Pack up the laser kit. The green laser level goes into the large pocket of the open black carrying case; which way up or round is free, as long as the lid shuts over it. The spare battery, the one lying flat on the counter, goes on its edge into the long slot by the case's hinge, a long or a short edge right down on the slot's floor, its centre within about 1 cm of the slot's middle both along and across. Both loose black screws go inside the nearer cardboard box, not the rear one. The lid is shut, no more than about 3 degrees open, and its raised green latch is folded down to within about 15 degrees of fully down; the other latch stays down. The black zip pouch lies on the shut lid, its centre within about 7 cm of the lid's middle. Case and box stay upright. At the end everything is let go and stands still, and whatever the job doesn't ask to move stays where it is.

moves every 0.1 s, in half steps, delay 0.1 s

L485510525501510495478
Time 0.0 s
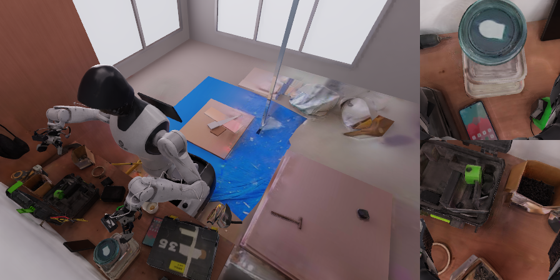C549 R257755433485557419401497516121e315758531 L389756322449561440423499564120e480763383

L471522548500520488478
L468520552500522488486e523470477
L468520552500522488500e525460468
L469522554498524485500
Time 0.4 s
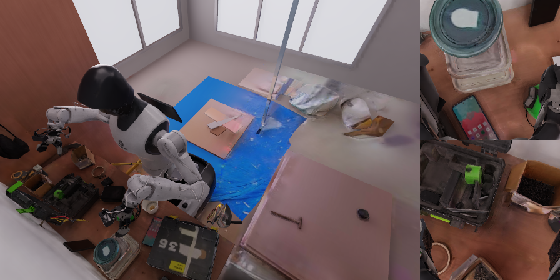C549 R257755433485557419401497516121e315758531 L383761331446566448433504574099e482760380

L470522551500522488500
L468520552500522488500e500472469
L464522557500524488500e498466462
L471518548497522488500
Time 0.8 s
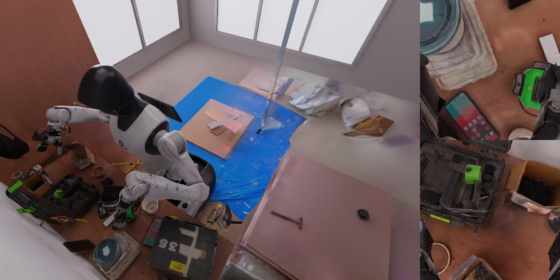C549 R257755433485557419401497516121e315758531 L377766342444571457447509584099e481756375

L470520551500522488500
L464522557502524487500e473482467
L467520550500520488500e478472464
L471520545497520488500
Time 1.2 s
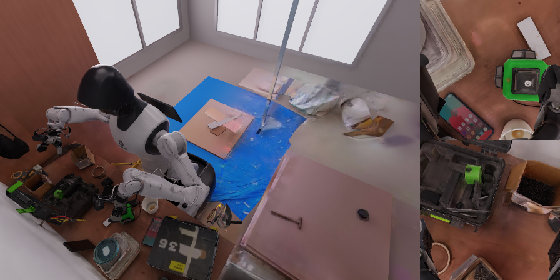C549 R257755433485557419401497516121e315758531 L370770353445576466461513591099e477753370

L467524555499524487500
L467520550501522490500e465484472
L467520550501522490500e463476469
L469522549499522487500
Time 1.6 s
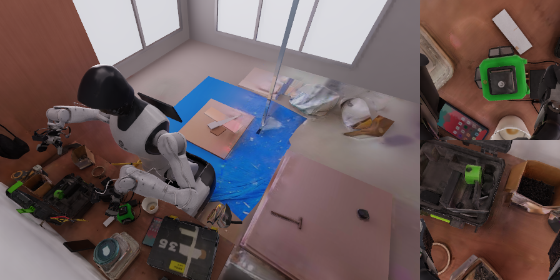C549 R257755433485557419401497516121e315758531 L365774363446580474475514596099e471751365

L469522549500522488500
L469522549500522488500e451482476
L466524553501522486500e443472471
L469518546497520488500
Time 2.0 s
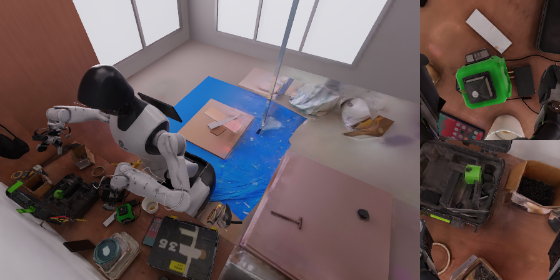C549 R257755433485557419401497516121e315758531 L358780375451586484495515599099e460749361

L469520549498522489500
L466524556500524488500
L469522549502520487500e442468481
L469522549502520487500e438458479
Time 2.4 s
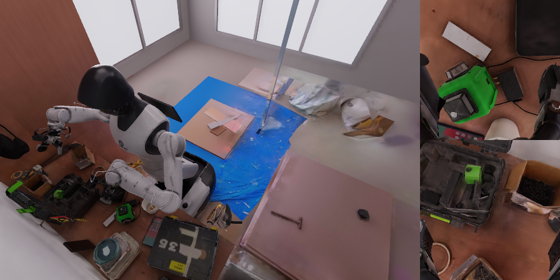C549 R257755433485557419401497516121e315758531 L352784386457590493511514598099e448746359

L467522546497524488500
L471522548498522489500
L471522548500520488500e436474501
L467524555501524486500e427464502
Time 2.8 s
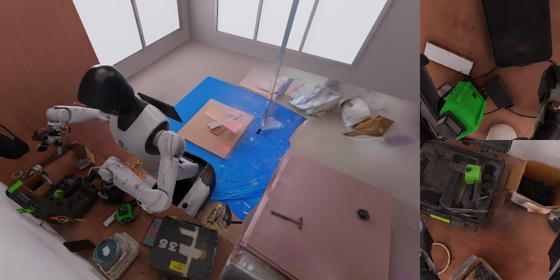C549 R257755433485557419401497516121e315758531 L346789396464593499528512595099e435742358

L467520543497522488500
L468522545498520489500
L466524553500522488500e430470519
L472522550500520488500e432460515
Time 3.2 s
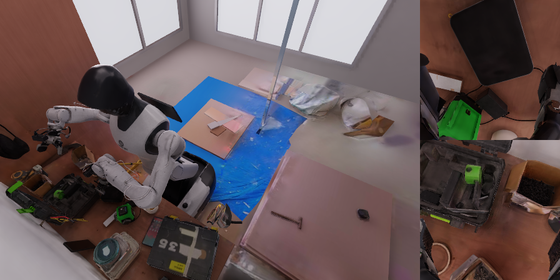C549 R257755433485557419401497516121e315758531 L339794407473596505544508589099e422737361

L468520540497520488500
L467522546499522487500
L469520546500520488500
L482512525499510494500e462462514
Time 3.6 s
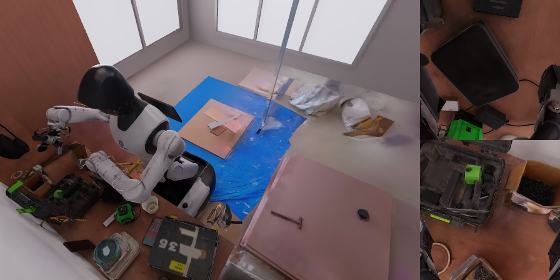C549 R257755433485557419401497516121e315758531 L334797415481598507556505583099e411733366

L486510520500508496500e466452509
L484510512497510495500
L485512518499510494500
L487510517500508496500
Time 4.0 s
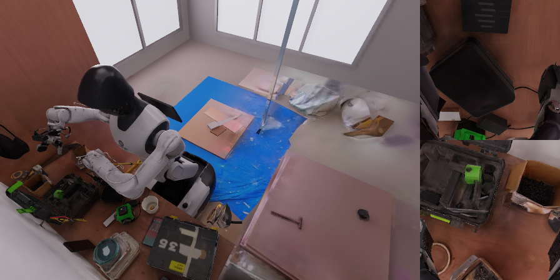C549 R257755433485557419401497516121e315758531 L330800421486599508563502578099e403727370

L490508515501506497500e478470513
L494506513501504497500e478464511
L492504502496504498500
L494504506499504498500
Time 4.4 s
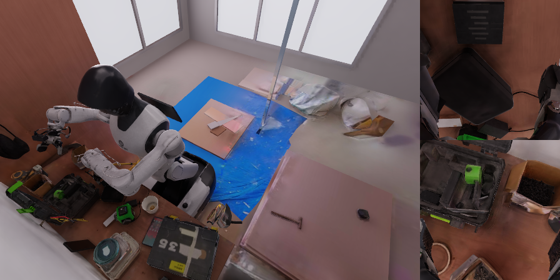C549 R257755433485557419401497516121e315758531 L329801424488599509565501576099e399724372

L493504509499504498500
L495504510499504498500e485484514
L498504508e487480510
L496500498
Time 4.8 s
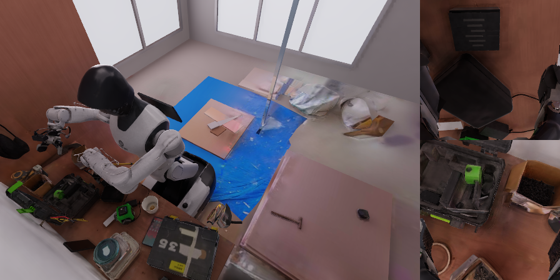C549 R257755433485557419401497516121e315758531 L328802426489599510567500574099e397723374

L498500497
hold
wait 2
L493524504498500497500
L485548507496498493500
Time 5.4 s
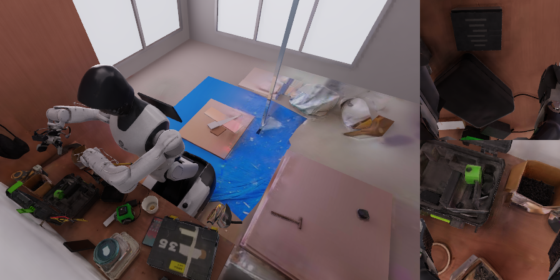C549 R257755433485557419401497516121e315758531 L327803425490599508567500574099e396722376

L488552507497498495500
L493544504
L497540502
L498538504
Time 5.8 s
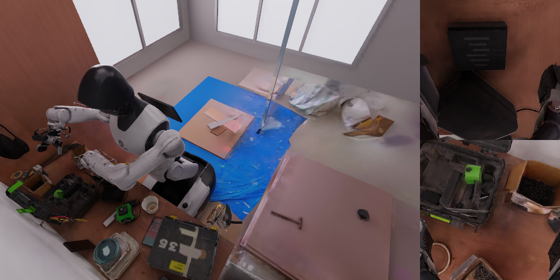C549 R257755433485557419401497516121e315758531 L325812426492599507567500574099e393726381

L499522503
L501520502
L498522501
L499524503
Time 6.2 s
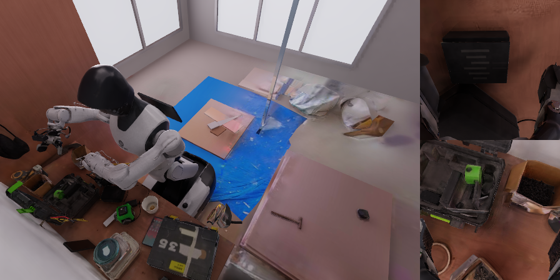C549 R257755433485557419401497516121e315758531 L325817427492599507567500574099e393729383

L499514503e504522507
L501512502e505524504
L500512504
L500514500
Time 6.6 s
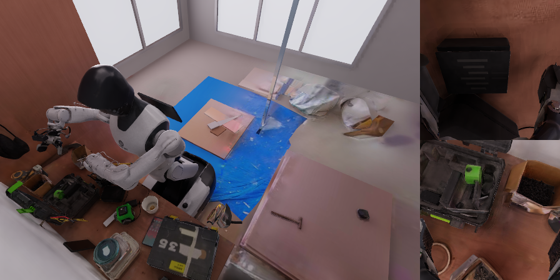C549 R257755433485557419401497516121e315758531 L325820427492599507567500574099e393732384

L498514501
L499514503
L501510502
L500506500
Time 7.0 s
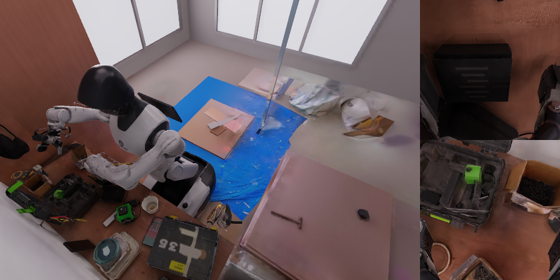C549 R257755433485557419401497516121e315758531 L325822427492599507567500574099e393733385

Le504512502
Le504512502
hold
hold
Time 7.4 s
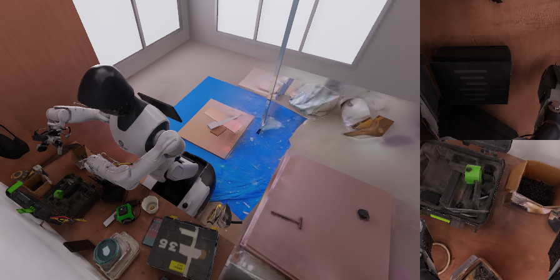C549 R257755433485557419401497516121e315758531 L324822428492599507567500574099e393734385

hold
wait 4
L500500500500498500460
L500500500500498500460
L500500500500500500460
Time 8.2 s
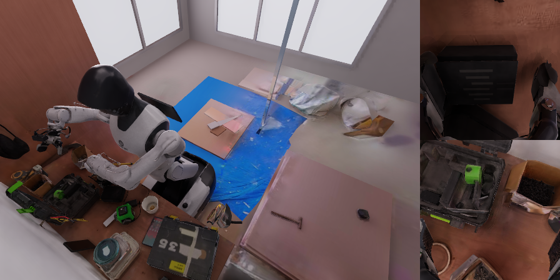C549 R257755433485557419401497516121e315758531 L324822427492599507566500575077e394734385

L501500502500500500460
L501500502500500500460
L500500500500500500460
hold
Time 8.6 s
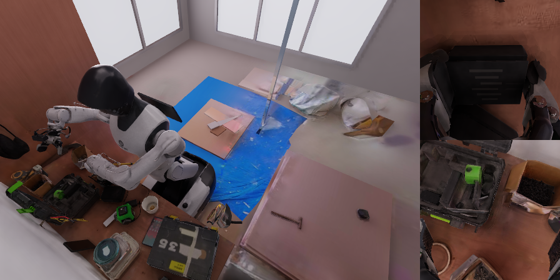C549 R257755433485557419401497516121e315758531 L324822427492599507566500575068e394734385

hold
L501494502
L501488502
L499472503
L498460501
L497454502
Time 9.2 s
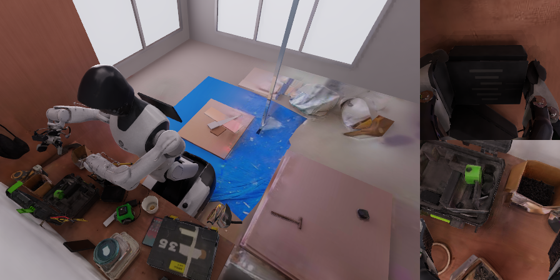C549 R257755433485557419401497516121e315758531 L325819427493600507566500575068e394733384

L498452501
L499452503
L498452501
L497470502
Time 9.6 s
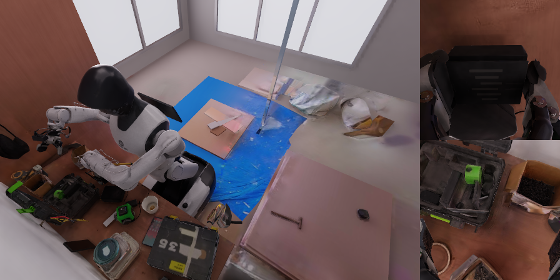C549 R257755433485557419401497516121e315758531 L325809427493600507566500575068e394729381

L497488502
hold
hold
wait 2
R514506485507492496460 L499484498498494513490
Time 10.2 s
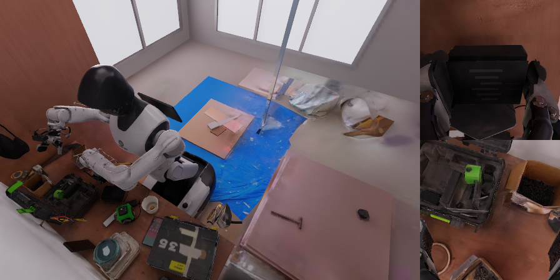C549 R257755433485557419401497516121e314757531 L324808427492599507566500575068e394728380

R527510472514486492460 L497468495495488526490
R534514463518482491460e449436512 L493464488496488533490
R532514464518482491471e447426513 L492466486496490533490
R534520468518482491483 L489468478495488531490
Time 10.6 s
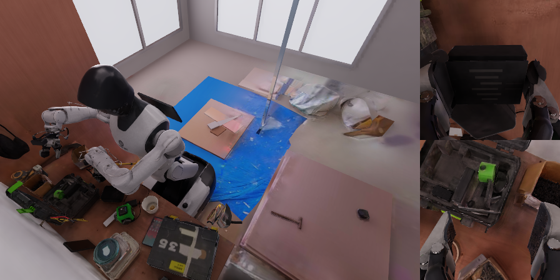C549 R263756426498565424400502505068e306749531 L322801425471596502557516581068e399726373

R534518468518484491493 L488470479495488531490
R533516466518484491500 L483474475496488533490
R532514464518482491500e445424479 L481476472496488533490
R532514464518482491500e447420474 L479478466495488531490
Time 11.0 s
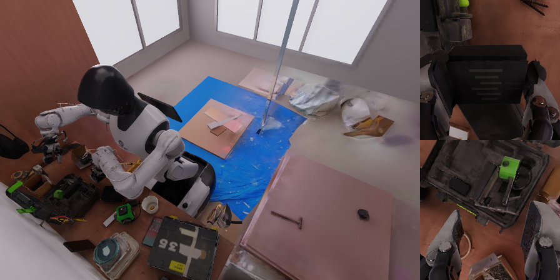C549 R270759419511573433401509493062e296736528 L318795419449586495543531585068e405726368

R532518467521482492500 L477480465495488531490
R533518469518482491500 L476482463496488533490
R532516467518484491500 L475484462498488532490
R532518467518484491500 L474486460497488530490
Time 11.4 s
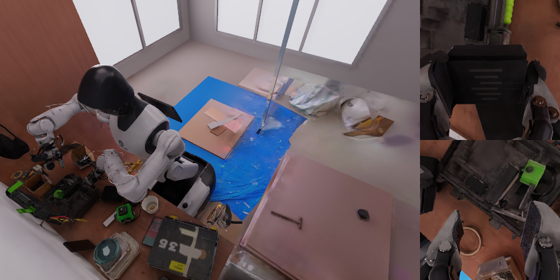C549 R277762413523579443403516483062e287722522 L313790413432573488528541587068e409727365

R532516467518482491500 L471486459498488532490
R531518470518482491500 L470486457498488532490
R530518468519484493500 L469488453497486530490
R529518471519484493500 L470490457497488530490e521552508
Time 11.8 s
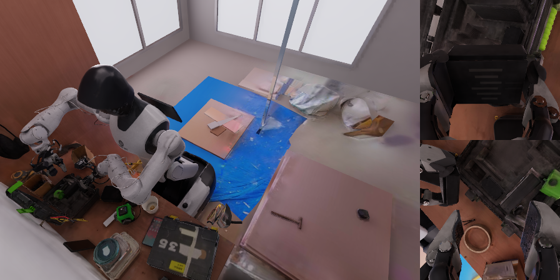C549 R284764405535584458407526473062e281705508 L305785403417552479507547588068e413732364

R524514474515486493500 L474494464498490524490e523558512
R518512480511490496500 L481500469501490518490
R509508488506494499500 L490498483501494509490
R508506490506496499500 L491498485500496507490
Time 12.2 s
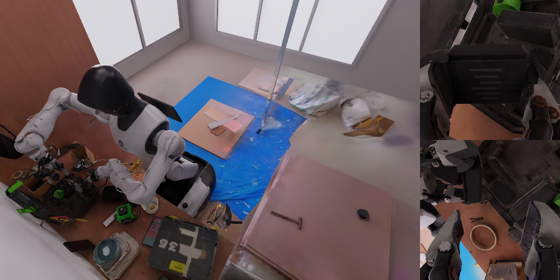C549 R288766401541585468410531469062e279698497 L301783398412540474497548587068e416740365

R510504489505496497500 L486494485500496512490e514538512
R510504489505494497500 L488496484500494512490e516544516
R507504491505496497500 L493506485501494506490
R507504491503496498500 L493502488499496505490
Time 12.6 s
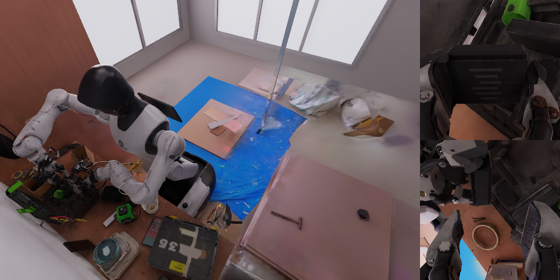C549 R290767399544586473412535467062e278696491 L299783395410534471490548587068e418745367

R508502493503496498500 L491496489500498507490
R506502494 L492496491500498507490e514532515
R505502492503496501500 L494498490499496505490e516536519
R506502494 L497506490
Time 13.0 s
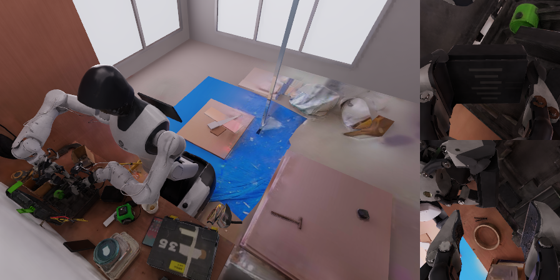C549 R291768398545586475413536466062e278695488 L297781393409529469486549586068e419748369

R504500495 L497504495
hold
hold
hold
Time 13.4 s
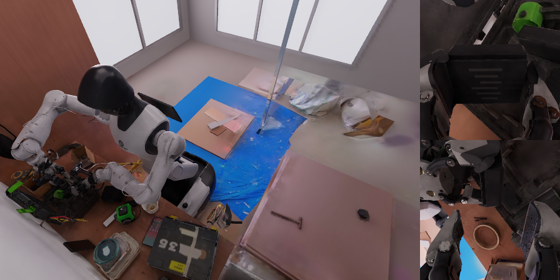C549 R292768397545586476413536465062e278695486 L297782393410529469486548586068e419750370

hold
R508512493501500497500
R513526487500500496500
R514530489
R513528495
R513524495
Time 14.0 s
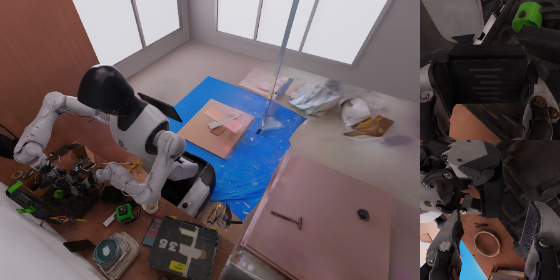C549 R294772395547585475414537465062e278696484 L297782393410529469486548586068e419750370

R512522497
R510518497
R506510499
R504508500
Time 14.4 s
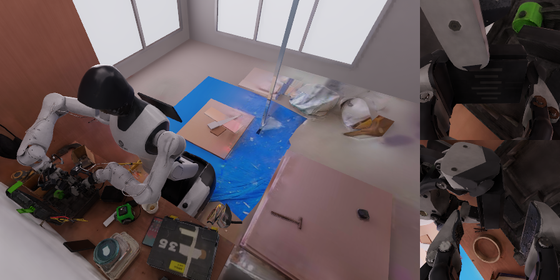C549 R296776394547585476414538465062e278696483 L297782393410529469486548586068e419750370

R506510499
R506512499
R506512499
R506512499
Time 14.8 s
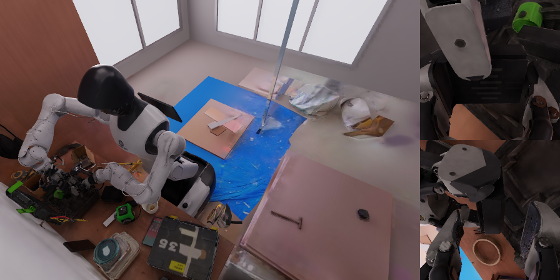C549 R297778394547585476414538465062e278697482 L297782393410529469486548586068e419750370

R504508500
R503504501
hold
hold
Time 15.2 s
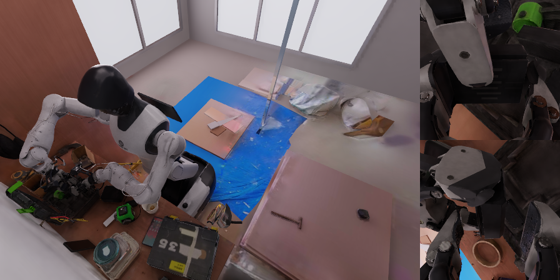C549 R297779393547585476414537465062e278697481 L297782393410529469486548586068e419750370

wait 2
R500500500500500500460
R500500500500500500460
R500500500500500500460
R500500500500500500470
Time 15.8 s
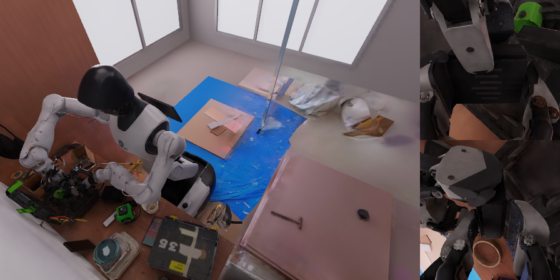C549 R298779393547585476414538465028e278697481 L296782393410529469486548586068e419750370

R498500501500500500473
R498500501500500500473
R498500501500500500473
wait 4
L501500502501500502524
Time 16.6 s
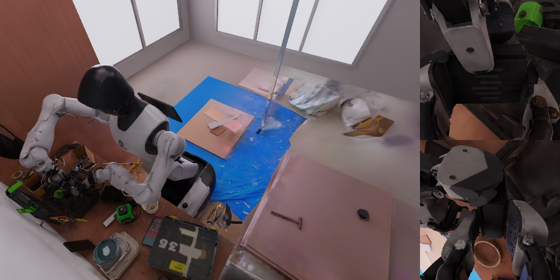C549 R298779393547585476414538465028e278697481 L296782393410529469486548586068e419750370

L501500502501500502524
L502500499500500500520
L501502497500500500505
L501502497
